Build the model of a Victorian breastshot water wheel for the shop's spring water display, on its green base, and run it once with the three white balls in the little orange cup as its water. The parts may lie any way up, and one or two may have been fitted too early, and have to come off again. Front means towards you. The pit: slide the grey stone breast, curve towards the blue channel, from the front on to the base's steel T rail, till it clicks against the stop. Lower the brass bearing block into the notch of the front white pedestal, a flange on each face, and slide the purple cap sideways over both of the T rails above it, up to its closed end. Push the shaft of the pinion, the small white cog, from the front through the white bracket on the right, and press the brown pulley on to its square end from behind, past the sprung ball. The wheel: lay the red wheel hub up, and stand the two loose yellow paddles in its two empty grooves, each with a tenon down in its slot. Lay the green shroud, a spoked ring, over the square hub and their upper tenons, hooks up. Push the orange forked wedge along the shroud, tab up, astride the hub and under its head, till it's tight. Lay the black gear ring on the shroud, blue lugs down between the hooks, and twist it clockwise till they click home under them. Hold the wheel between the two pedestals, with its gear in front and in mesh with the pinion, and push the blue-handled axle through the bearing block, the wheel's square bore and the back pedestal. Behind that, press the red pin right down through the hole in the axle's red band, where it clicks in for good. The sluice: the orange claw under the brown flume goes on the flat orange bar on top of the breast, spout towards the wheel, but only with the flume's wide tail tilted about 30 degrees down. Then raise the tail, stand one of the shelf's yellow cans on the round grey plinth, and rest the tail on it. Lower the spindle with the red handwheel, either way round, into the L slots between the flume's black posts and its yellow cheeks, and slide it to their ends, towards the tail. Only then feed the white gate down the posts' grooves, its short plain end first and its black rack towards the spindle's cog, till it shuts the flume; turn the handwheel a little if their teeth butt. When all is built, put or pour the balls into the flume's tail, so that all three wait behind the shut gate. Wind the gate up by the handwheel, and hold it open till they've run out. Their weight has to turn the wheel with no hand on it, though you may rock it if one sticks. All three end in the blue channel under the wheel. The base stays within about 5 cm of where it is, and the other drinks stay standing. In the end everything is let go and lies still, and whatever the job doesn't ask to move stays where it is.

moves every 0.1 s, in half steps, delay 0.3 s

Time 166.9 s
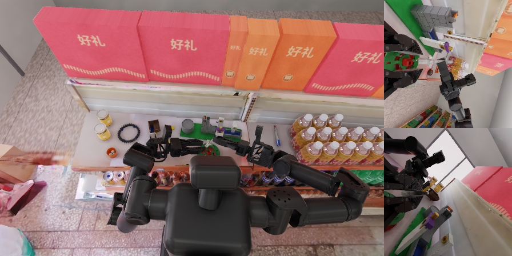C559 R530741382409510541537566566010e645704298 L518751375596522516522473406032e430764294

L505502504
L505504504499500503500
L506504506
L506502506
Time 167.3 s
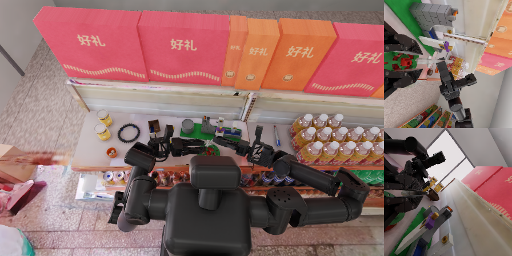C559 R530741382409510541537566566010e645704298 L519751376596522516521473406032e430764295

L505502504
L505504504
L505504504
L505502504500502500500
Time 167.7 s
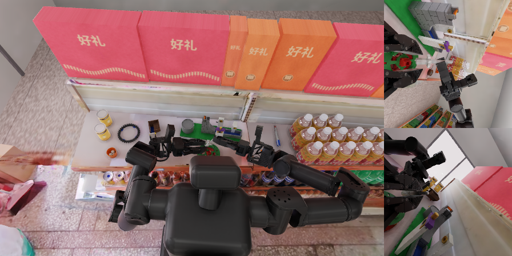C559 R530741382409510541537566566010e645704298 L520752376596523515521473406032e431764296

L506502506
L503502505
L502502503500500500476
L499502503500498500475
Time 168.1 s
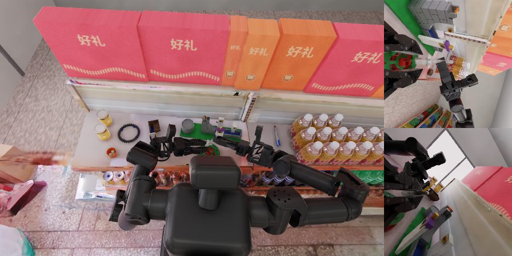C559 R530741382409510541537566566010e645704298 L522752376596523514521472406032e431764296

L499500503501498502483
L499500503500500500493
L499500503500500500493
L501500502500500500493
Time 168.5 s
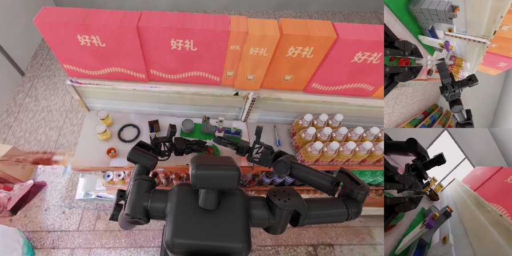C559 R530741382409510541537566566010e645704298 L522752376596523514521472406016e431764297

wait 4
R500502500500500500514
R500502500500500500511
R500502500500498500509
hold
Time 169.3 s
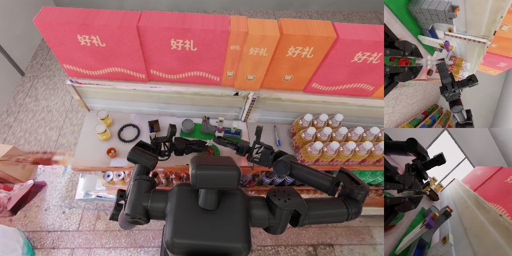C559 R530741382409510541537566566010e645704298 L522752377596523514521472406016e431764297

hold
hold
hold
R510496496
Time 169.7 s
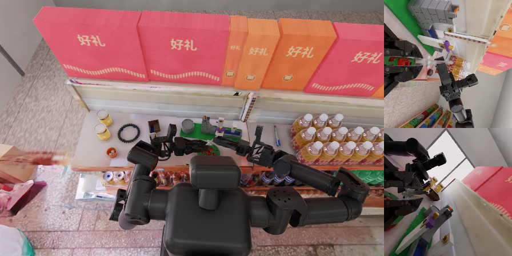C559 R530741382409510540537566566019e645704298 L522752376596523514521472406016e431764297

R521496492
R529496489
R528496487
R528496487
R522496491
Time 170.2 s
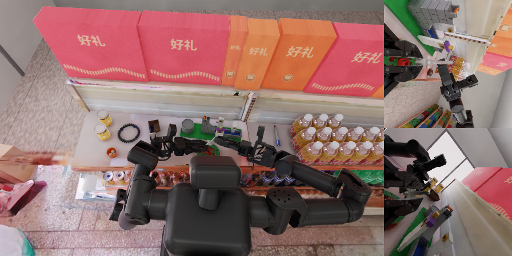C559 R532741381409510540536565566019e645703296 L522752377596523514521472406016e431764297

R531478490
R541460486
R550440490502502499534
R552430489502502499534
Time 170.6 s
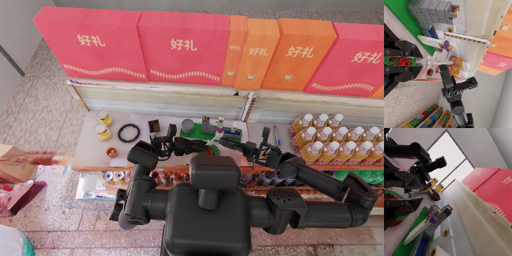C559 R538740378409510540536566566019e646699291 L522752377596523514521472406016e431764297

R555424489502502499525
R555426489502502499509
R532454494
R510484501
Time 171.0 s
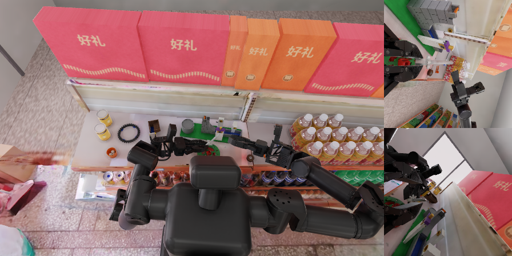C559 R548728375409510540536567565047e647693280 L522752377596523514521472406016e431764297

hold
hold
R503504501502500499500e500500500
R512514504506500494500e501502497
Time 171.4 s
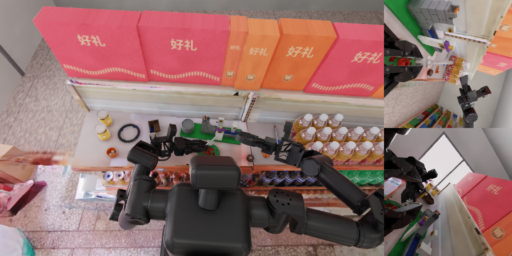C559 R553720374409510541537566566052e646689274 L522752377596523514521472406016e431764297

R529530508510502486500e499504491
R544542513516504480500e499504487
R555552512520506476500e498506482
R560562509521504473500e497508481
R563568503521502470500e496510479
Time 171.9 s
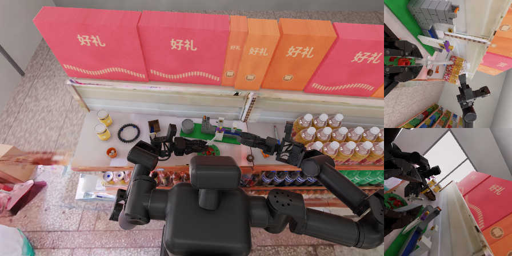C559 R557724375410514542542558570052e646690273 L522752377596523514521472406016e431764297

R566574496520500468500e496512479
R565578487520496468500e495514477
R561580480517494468500e495514477
R554580473514494470500e495514477
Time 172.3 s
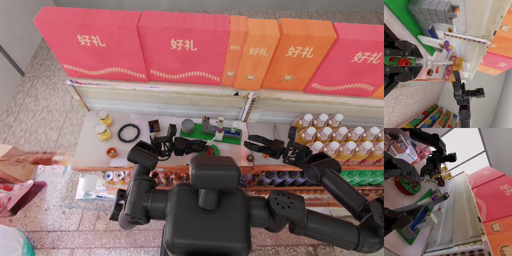C559 R569738376415527546553535577052e645691269 L522752377596523514521472406016e431764297

R546574468512492471500e494514480
R539568468508490476500e495514484
R531558471506490480500e497512488
R523546476505494485500e496510490
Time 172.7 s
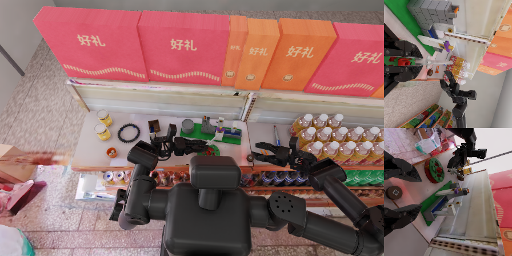C559 R580754372421541545554511584052e644694265 L522752377596523514521472406016e431764297

R511526484502496492500e497506492
R505510492e498502497
R503502498
R502502499
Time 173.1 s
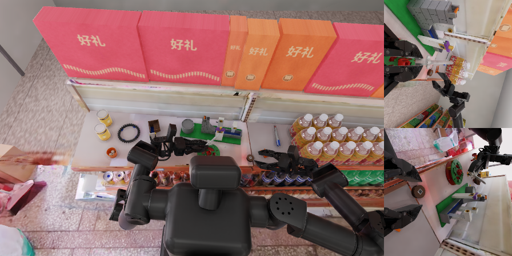C559 R586765366424549542549500587052e643696263 L522752377596523514521472406016e431764297

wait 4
R496506500
R490510504
R485510502
R485510502
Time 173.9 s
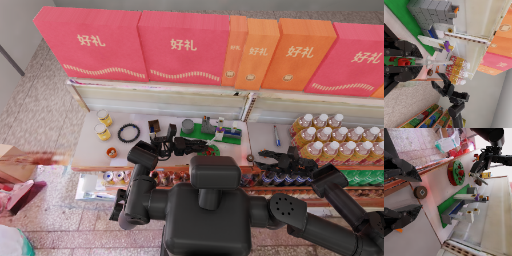C559 R586765366424550542549500587052e643696263 L522752377596523514521472406016e431764297

R487510501500496500500
R488508500
R491508501
R492508503
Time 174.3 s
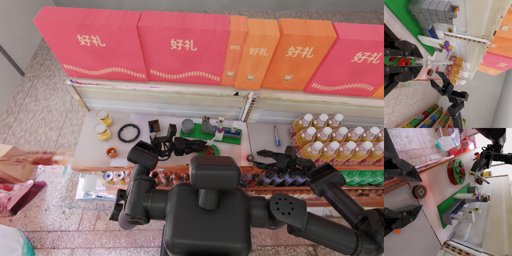C559 R584767367424550542548499587052e644697265 L522752377596523514521472406016e431764297

R491506501
R491506501
R491506501
R490508499
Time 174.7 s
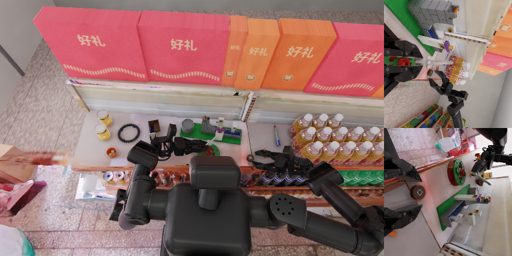C559 R582768368424550542548499588052e644697267 L522752377596523514521472406016e431764297

R490508499
R490506499498498501500
R491506501
R491506501
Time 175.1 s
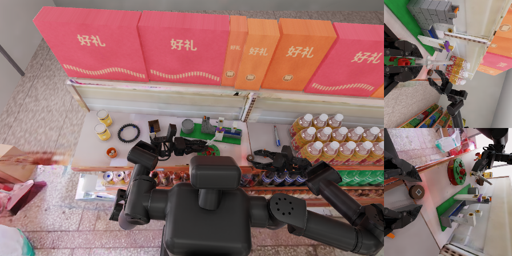C559 R581769368424550542548499588052e645697268 L522752377596523514521472406016e431764297

R491506501
R493504500
R496502498500498500473
R499502498500498500473
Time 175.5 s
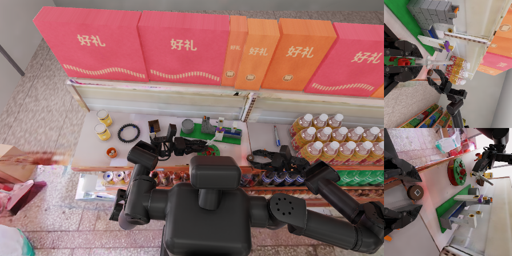C559 R580770369424550541547499588052e645697270 L522752377596523514521472406016e431764297

R499502498498498501480
R499504498498500501490
R499504498500500500490
R499504498500500500490
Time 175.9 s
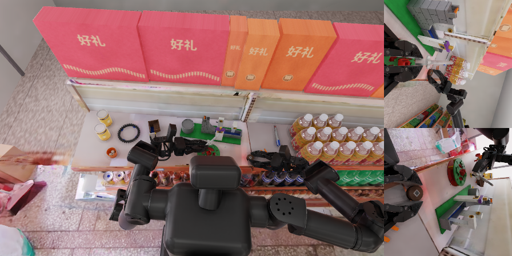C559 R579770369423550540546499589036e645697270 L522752377596523514521472406016e431764297

R498504497
R498504497
R501504497
R500504496
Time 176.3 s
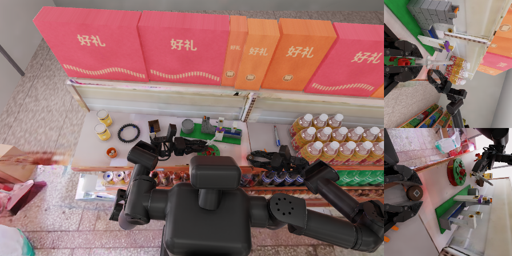C559 R579770369423550541547499588036e645697270 L522752377596523514521472406016e432764298

R498504497
R498504497
R500504496
R500504496
R498504497
R498504497
R500504496
R500504496
R498504497
R498504497
R500504496
R500504496
R498504497
R498504497
R500504496
R500504496
R498504497
R498504497
R500504496
R500504496
R498504497
R498482497 L518474498
R500460496 L537450498
R499464503 L530454495
R500484504 L512476497
L502496496
L502498496
L502498496
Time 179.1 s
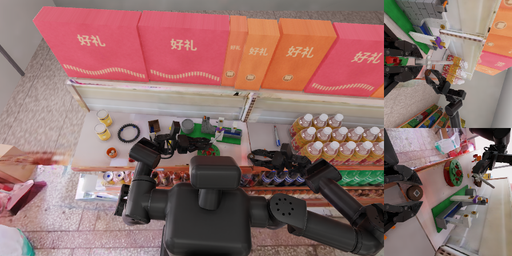C559 R579765369423550540547500589036e645697267 L526747377596524515521472406016e435765302

L502498496
L502498496
L502498496
L502498496
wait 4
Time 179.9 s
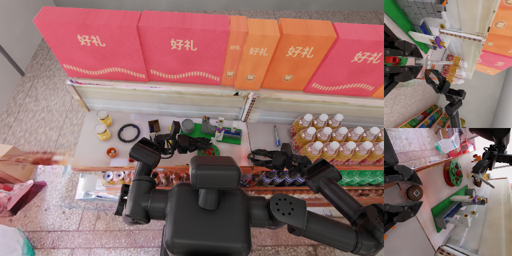C559 R579765369423550540546500589036e645697267 L527746377596523515521472406016e435765303

L503498498e499500498
L514492496502502496490e498500501
L526484493505504492490e497498502
L536478489504504491490e495498503
L544468484503502486490e494496506
L550458482501502483490e492496505
L553456479497502481490e491496508
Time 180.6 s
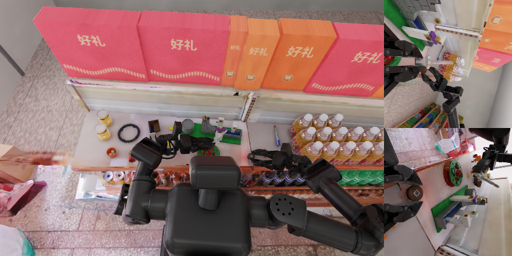C559 R579765369423550540546500589036e645697267 L531743375597519513518473405016e435765303

L551448480495500477490e489496509
L548444482490498476490e489494509
L544446487481496474490e490494511
L536450494474494474490e489494509
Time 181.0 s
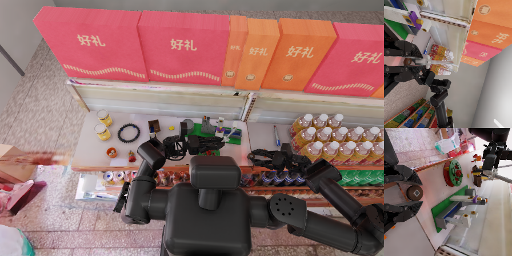C559 R579765369423550540546500589036e645697267 L542732371599504513514471405016e434764304

L529464501467492478490e489494509
L522480512459490481490e489494509
L517498520453490485490e489494509
L515522524448490493490e489494509
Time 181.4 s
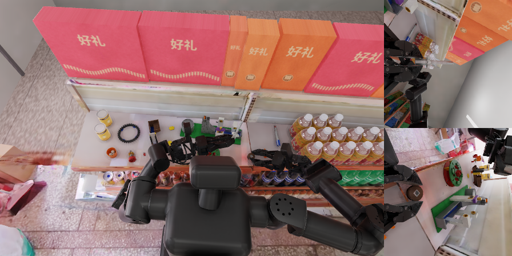C559 R579765369423550540546500589036e645697267 L550720370597487518510454412016e432763306

L513540525444490497490e489494509
L511560521443492503490e488494507
L510576515445494506490e487494506
L508584509447494510490e489494505
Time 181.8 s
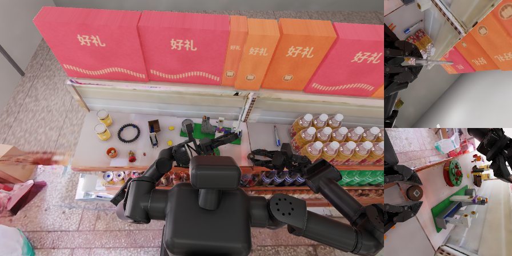C559 R579765369423550540546500589036e645697267 L554720374594486532511424436016e430762307

L507588500451496512490e490494504
L505580492458498512490e490496504
L501572490465500512490e492496503
L499554491475500509490e494496502
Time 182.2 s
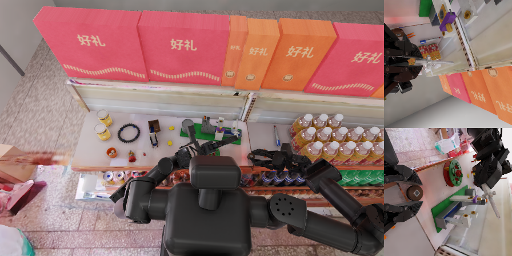C559 R579765369423550540546500589036e645697267 L556735377592505539517405472016e429761309

L498532497485498507490e496498500
L499516498495500503490e497498499
hold
L497504502
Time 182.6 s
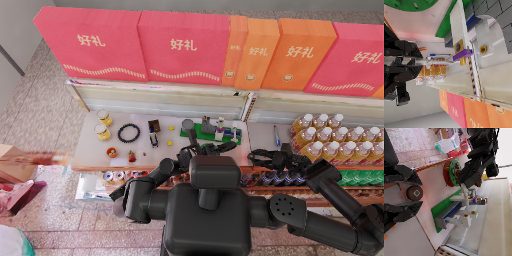C559 R579765369423550540546500589036e645697267 L556747375591521536524403495016e428761309

L497502502
L497502502
L497502502
L497502502
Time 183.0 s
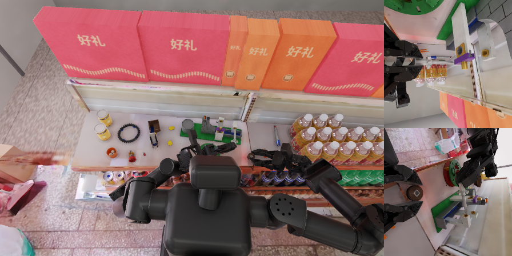C559 R579765369423550540546500589036e645697268 L556748374591521535524403496016e427761309

L498502501
L498502501
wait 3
R494494506503494498490e502500511
R481480522516478488490e506502536
R468462544531456474490e512502571
R459442562542440462490e510496602
R456430577550430452490e505484624
R458420588555426441490e494470636
R467416594557430433490e479454636
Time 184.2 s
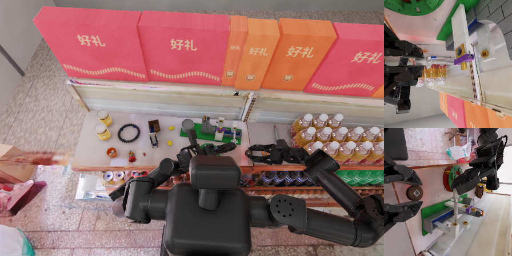C559 R575761374422556530524482595036e646696278 L556748374591522535525403496016e427761309

R477400602558436430490e469434626
R483390601554446433490e458428609
R485392592550460440490e456432587
R488406574539474454490e460444561
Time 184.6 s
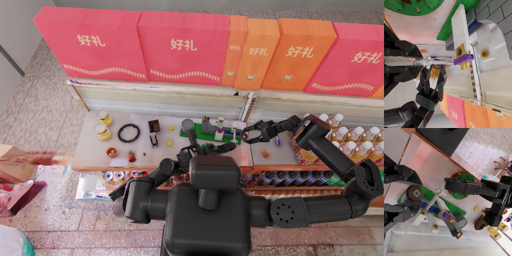C559 R568746390441579518459452577036e644690303 L556748374591522535525403496016e427761309

R490438544522486472490e473464536
R496472519510494489490e488486515
R499494506
hold
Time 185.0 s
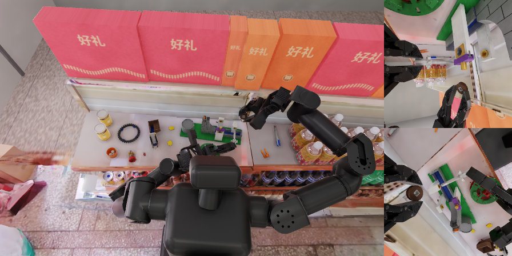C559 R566727406469589532423456547036e637678319 L556748374591522535525403496016e427761309

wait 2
R502510506501500497490e499500503
R502530515506498491490e495502508
R499558524513492483490e491502515
R494578525516486476490e488502522
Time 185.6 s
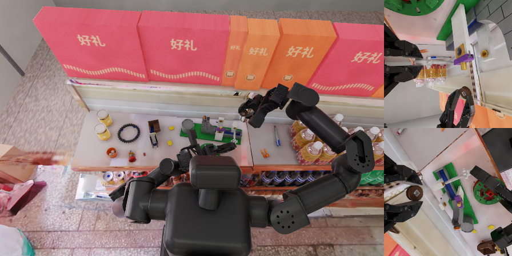C559 R566725408471589534421457544036e635677321 L556748374591522535525403496016e427761309

R488584526518482472490e485502526
R483582522521480473490e484504524
R478572514518478477490e487504520
R480558506513480483490e489504516
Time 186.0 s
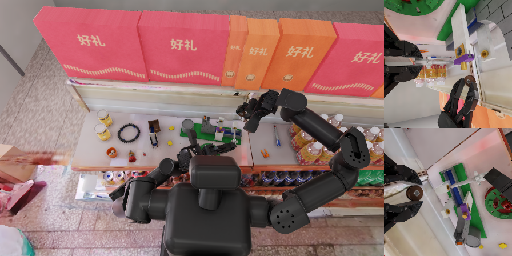C559 R566736414481588544413464534036e634677324 L556748374591522535525403496016e427761309

R487536501508486490490e493502511
R494518499502494496490e498500504
R499506498
hold
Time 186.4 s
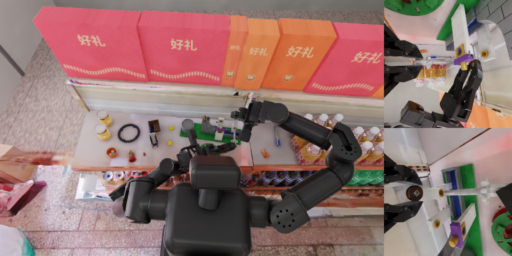C559 R562748418486584553405474517036e631677328 L556748374591522536525403496016e427761309

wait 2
L499502503
L500502504
L502504506498502501490
L502502506
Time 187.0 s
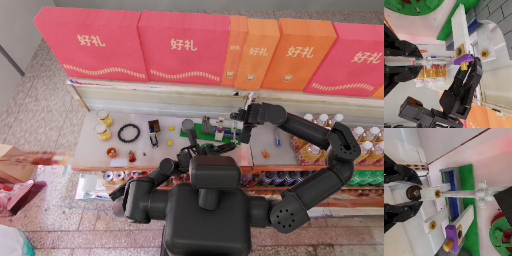C559 R562749418486584553404475515036e631677328 L556748374591521536525403496016e427761309

L500500504
hold
hold
hold
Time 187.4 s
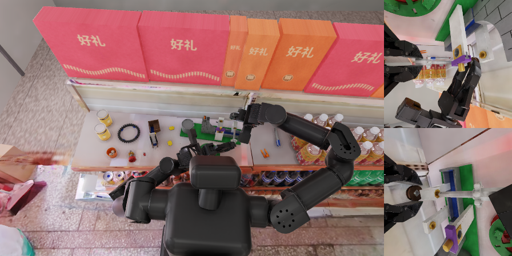C559 R562749418486584553404475515036e631677328 L556749376591522535525403496016e427760310

hold
hold
L501500502
L502500506
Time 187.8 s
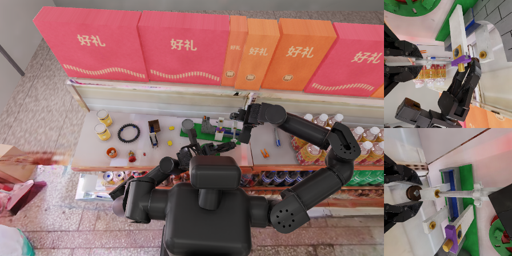C559 R562749418486584553404475515036e631677328 L556749376591522535525403496016e427760310

L502498506
L503498505
L503498505498500501490
L503498505
L502498506
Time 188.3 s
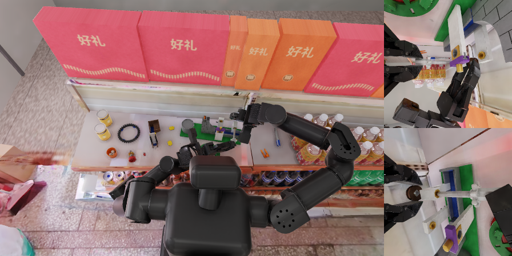C559 R562749418486584553404475515036e631677328 L556749377591522535525403496016e427760311

L502498506
L502500506
L502500506
L502500506
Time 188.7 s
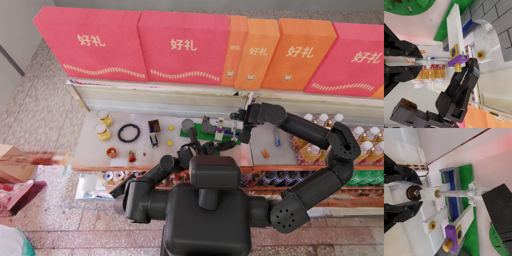C559 R562749418486584553404475515036e631677328 L556749378591523534526403497016e428760312

L502500506
L503500508
L503500508
L502500506
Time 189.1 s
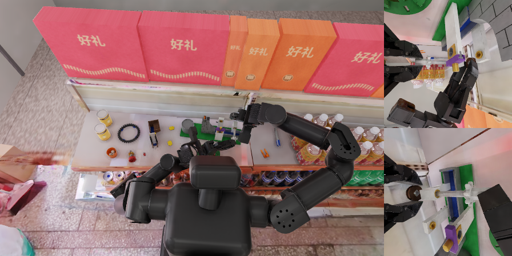C559 R562749418486584553404475515036e631677328 L556749379591523535526403497016e428760313

hold
hold
hold
hold
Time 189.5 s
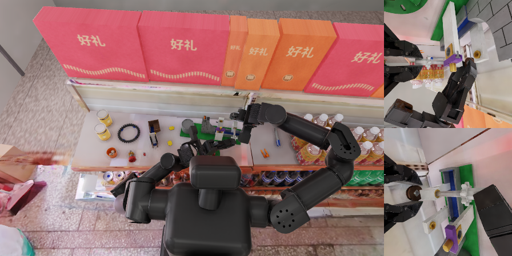C559 R562749418486584553404475515036e631677328 L557749380591523535526403497016e429760314

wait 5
L501500502
L500498504
L499498506
L499500506
L502500506
L502500506
L502500506
